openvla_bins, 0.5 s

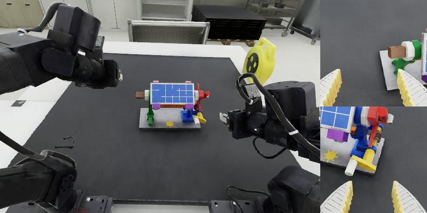R 200 25 498, -28 -15 95, 95 -17 26, 33. L -146 -85 499, 13 -3 99, 99 3 -13, 49. Camera 522, 4 -76 -65

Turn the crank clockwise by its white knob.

128 128 128 128 128 128 97 127 128 128 130 128 127 146
